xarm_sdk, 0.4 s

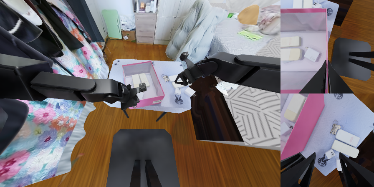R 511 -205 124, 32 27 -91, 61 -79 -2, 63. L 386 37 95, 11 -55 -82, -98 -19 -1, 2. Base. Camera 220 24 472, 49 0 -87, 0 -100 0
right.set_servo_cartesian([510.9, -204.9, 123.7, -179.0, -24.7, 37.2])
right.set_gripper_position(533)
left.set_servo_cartesian([385.7, 37.2, 95.3, -179.5, -34.5, -79.3])
left.set_gripper_position(21)
base.move(0.0, 0.0, 0.0)

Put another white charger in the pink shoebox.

right.set_servo_cartesian([502.5, -247.6, 109.4, -179.6, -26.4, 40.6])
right.set_gripper_position(536)
left.set_servo_cartesian([387.4, 36.1, 96.2, -179.2, -34.8, -79.3])
left.set_gripper_position(0)
